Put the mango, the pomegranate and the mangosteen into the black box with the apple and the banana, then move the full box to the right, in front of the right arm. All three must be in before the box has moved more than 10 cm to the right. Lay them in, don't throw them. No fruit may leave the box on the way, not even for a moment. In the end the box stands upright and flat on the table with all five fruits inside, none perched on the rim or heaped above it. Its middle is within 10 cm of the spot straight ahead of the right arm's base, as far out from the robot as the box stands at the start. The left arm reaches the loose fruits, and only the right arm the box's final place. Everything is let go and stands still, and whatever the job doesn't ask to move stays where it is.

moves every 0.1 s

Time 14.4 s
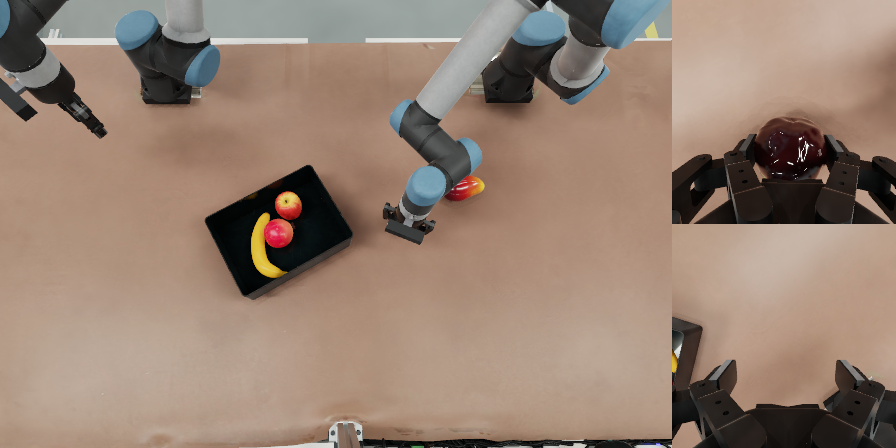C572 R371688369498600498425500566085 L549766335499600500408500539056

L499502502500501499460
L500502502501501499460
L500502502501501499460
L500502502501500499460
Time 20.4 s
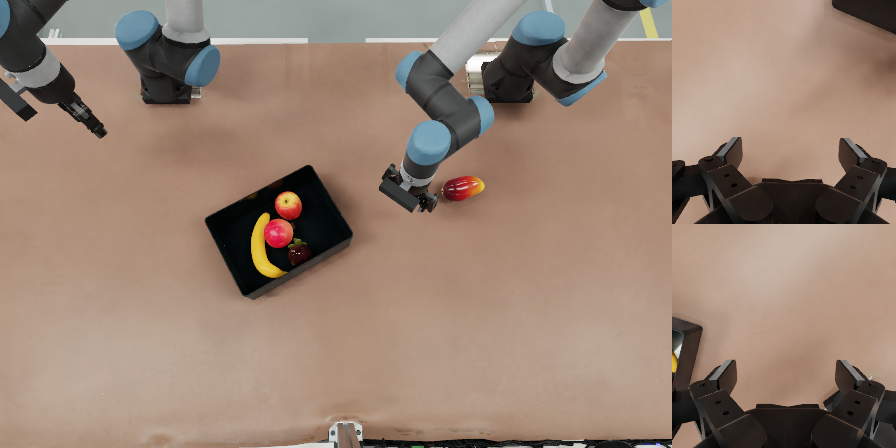C572 R371688369498600498425500566085 L550742348501600499425502566085

L608502542501538501500
L608502543501536501500
L600502540501531501500
L592502537501526500500
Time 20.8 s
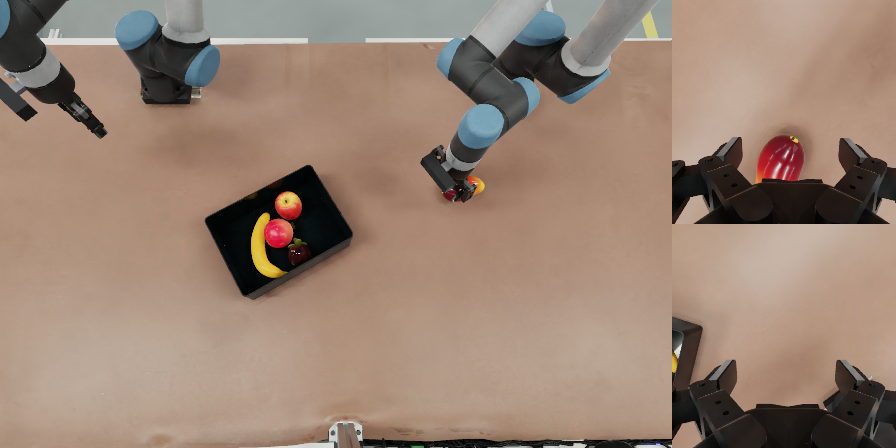C572 R371688369498600498425500566085 L576742358501600500448500585085

L574501529501519500500
L558500523500513500500
L538500515500508501500
L523499509500504501500
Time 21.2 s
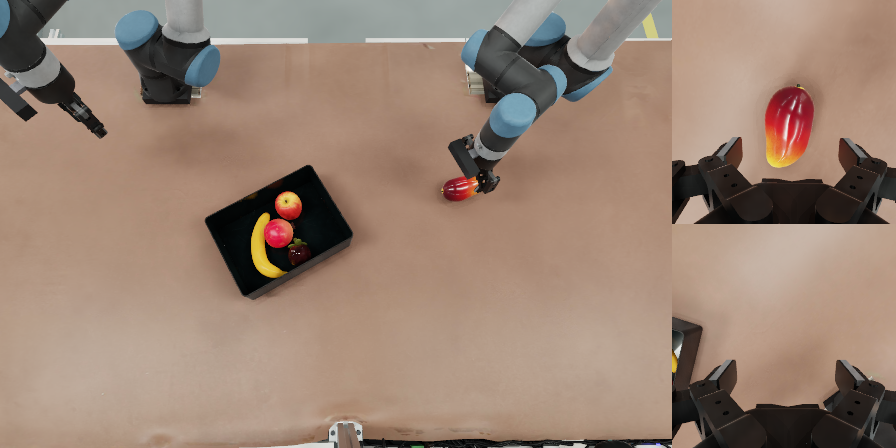C572 R371688369498600498425500566085 L591743364501600501460500592085

L513499505
L506499502
L503499500
L502499500
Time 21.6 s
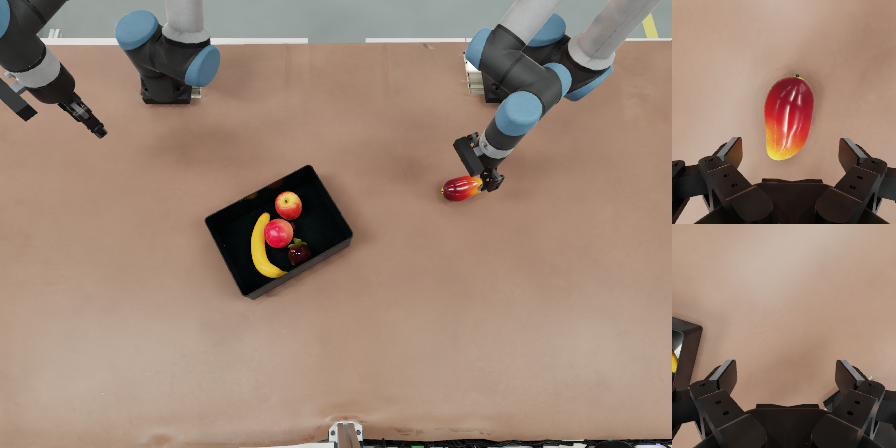C572 R371688369498600498425500566085 L593743365501600501461500592085

hold
hold
hold
L499509499
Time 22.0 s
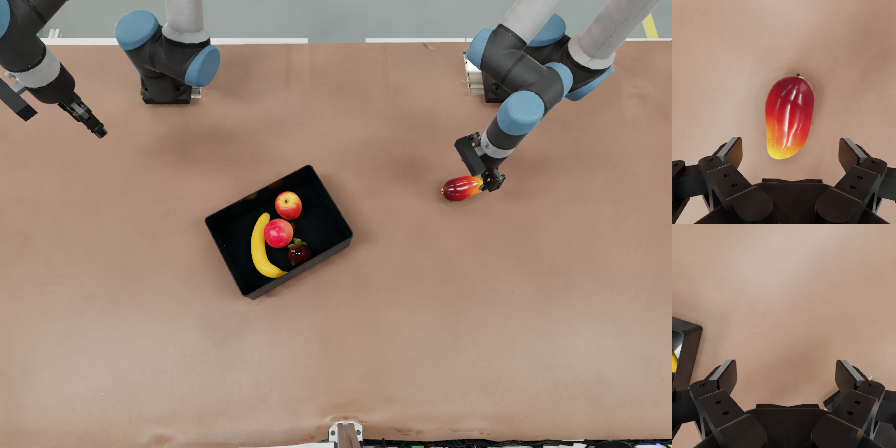C572 R371688369498600498425500566085 L593743365500600501461500592085

L499520498500501500500
L499539498
L499556498
L499561499
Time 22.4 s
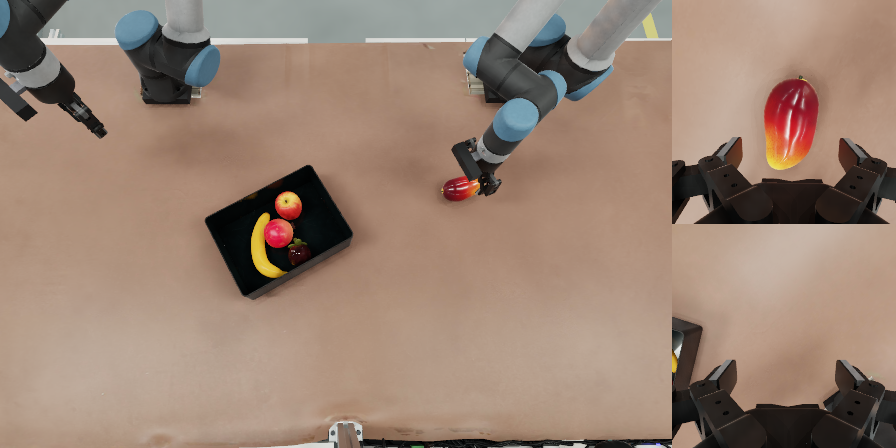C572 R371688369498600498425500566085 L593750364500600500461500592085

L499562500
L500552501
L500542501
L500530501
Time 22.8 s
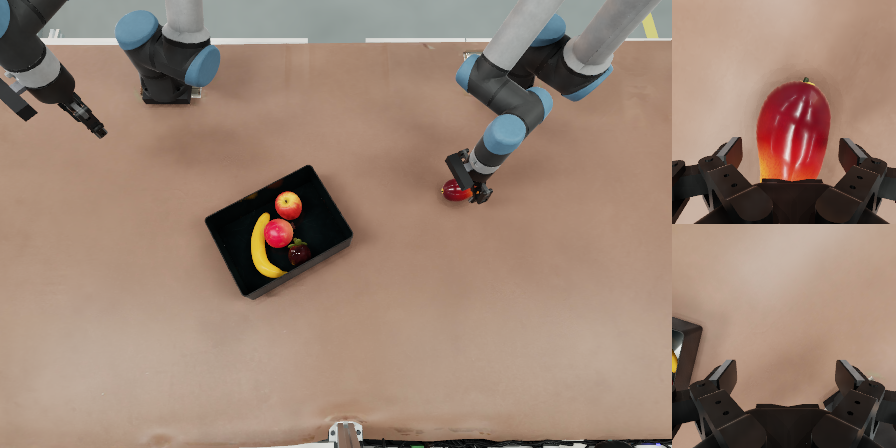C572 R371688369498600498425500566085 L593763364500600500461500592085

L500521501
L500512501500501499460
L500505501500501499460
L500502501500501499460
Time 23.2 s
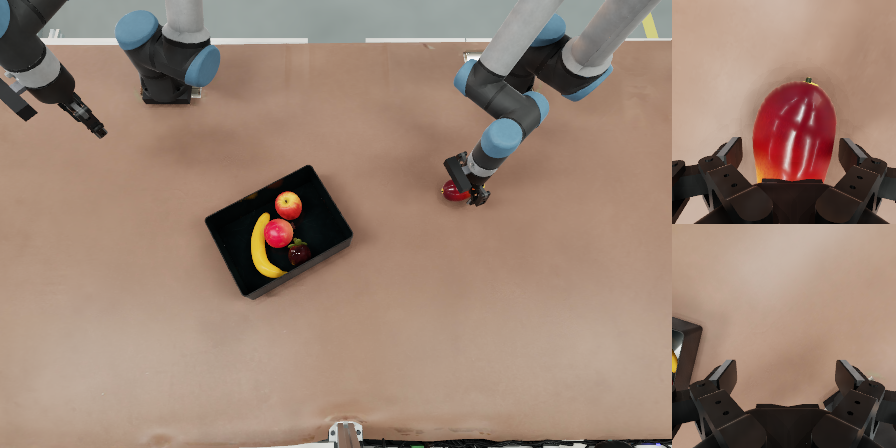C572 R371688369498600498425500566085 L593766364500600500462500592081

hold
L500501501500501499460
L499501501500501500460
L499501501501501500460
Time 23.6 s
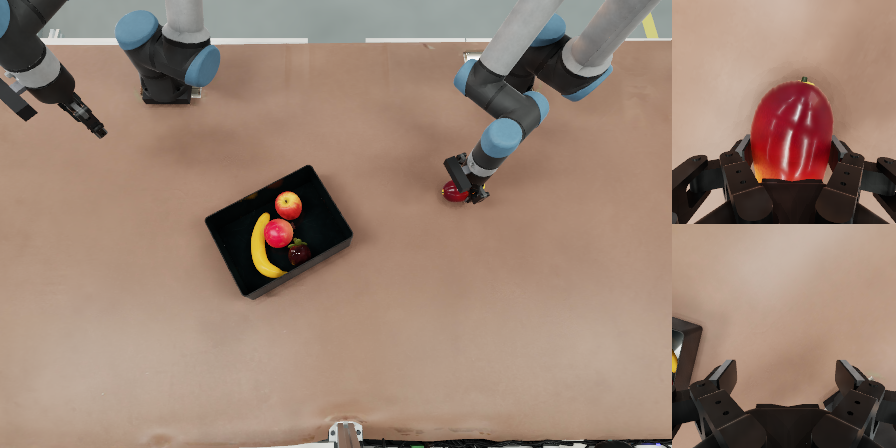C572 R371688369498600498425500566085 L593766364500600500462500592062

L499501501501501500460
L499501501501500500460
hold
L500491501
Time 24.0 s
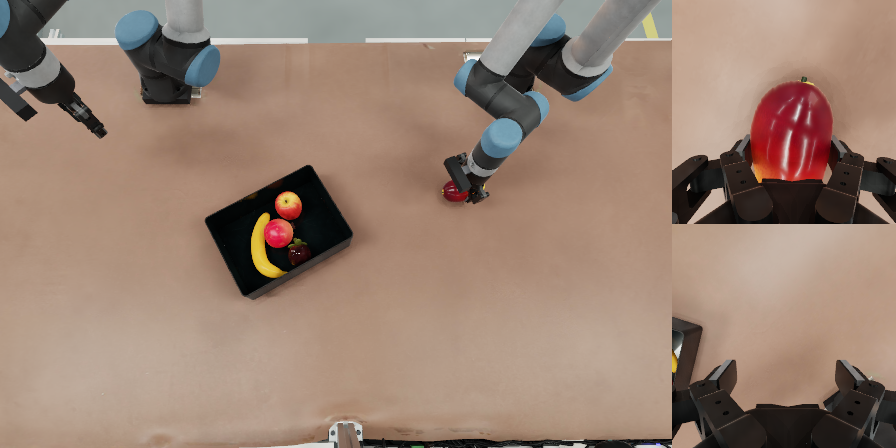C572 R371688369498600498425500566085 L593766364500600500462500593062

L500481501
L499455500500501499490
L497431499
L487413496499503500490
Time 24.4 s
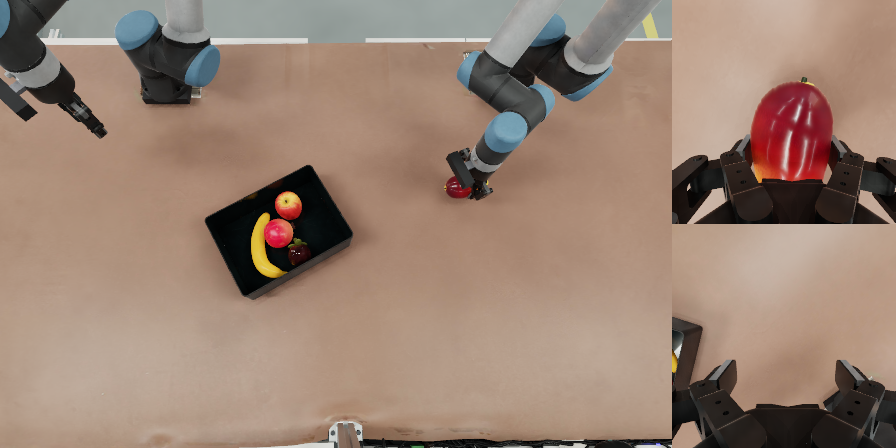C572 R371688369498600498425500566085 L593757364501600500463500593062

L478402493499505500490
L459405488499507500490
L442412483498509500490
L424429477498510500490
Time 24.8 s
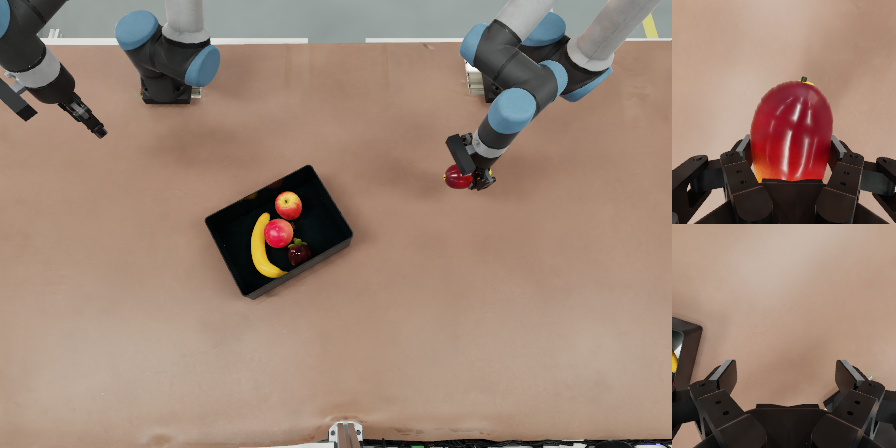C572 R371688369498600498425500566085 L584735361501600500467501594061

L411444473498511500490
L401462470498512499490
L395476469498513499490
L391487468498513499490
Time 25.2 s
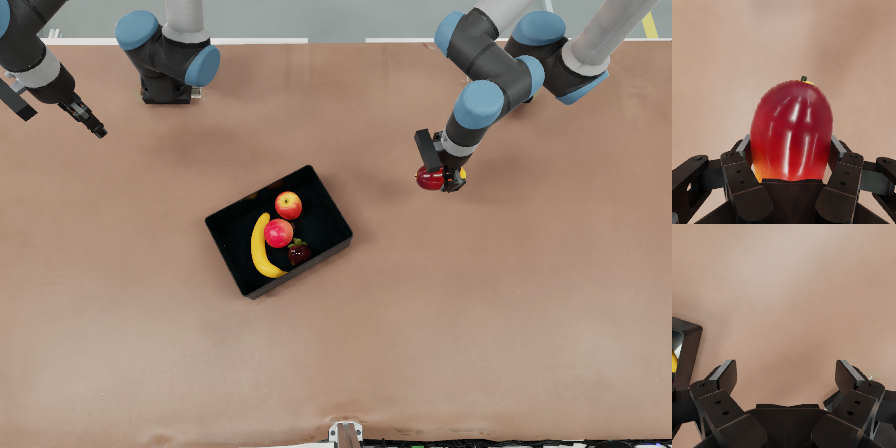C572 R371688369498600498425500566085 L562724354501600498476502597061

L389494467497513499490
L388498467497513499490
L388500467497513499490
L388501467498513499490
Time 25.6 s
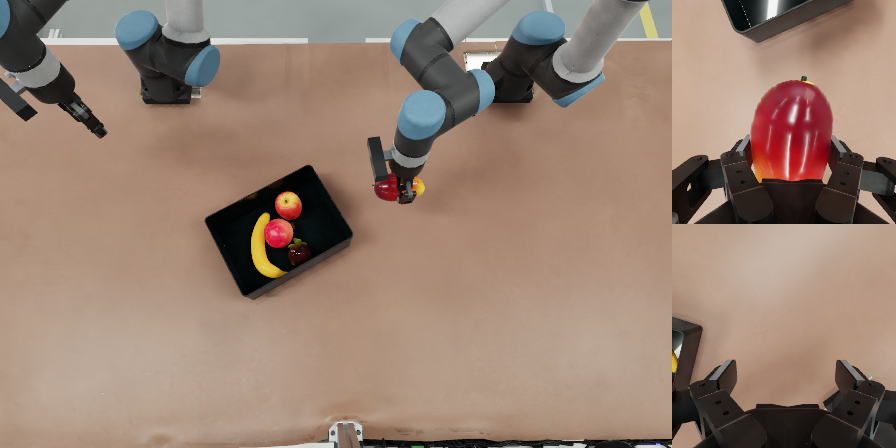C572 R371688369498600498425500566085 L536723346501600495487505599061

L388501467498513500490
L389502467498512500490
L390503467498511500490
L402518471498509499490
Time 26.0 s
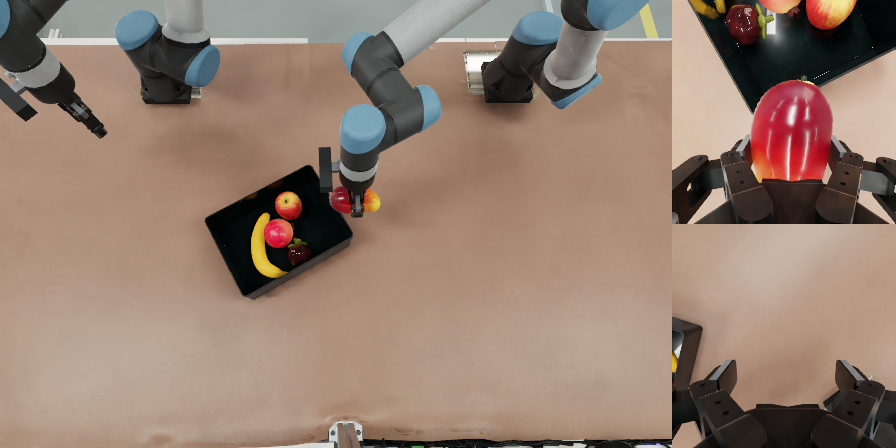C572 R371688369498600498425500566085 L510722337500600493497507600061

L414533475499508499490
L438559483499506499490
L458580490500505499490
L475590495500503500490
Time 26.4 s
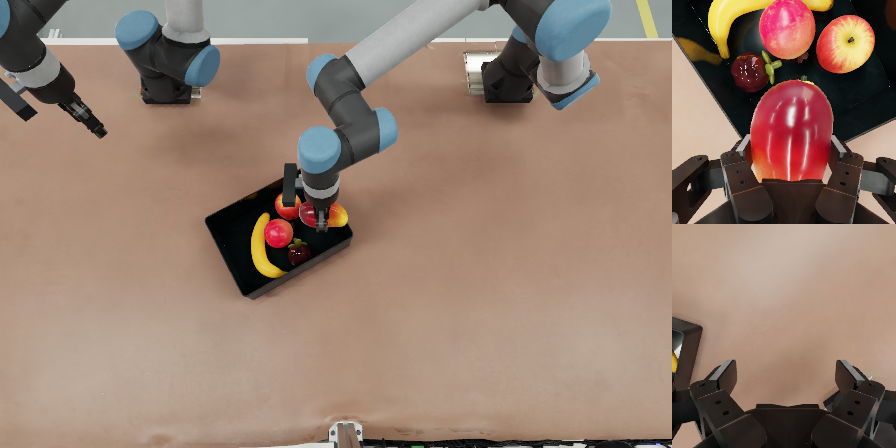C572 R371688369498600498425500566085 L494734332500600493502507600061

L486593498
L493585500
L497576501
L498561502
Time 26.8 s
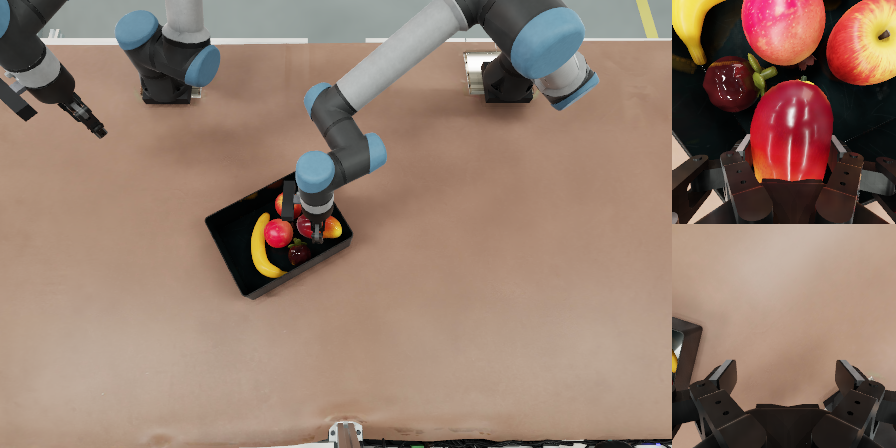C572 R371688369498600498425500566085 L491754331500600492503508600061

L499548502
L499534502
L499524502
L499516502500500499514
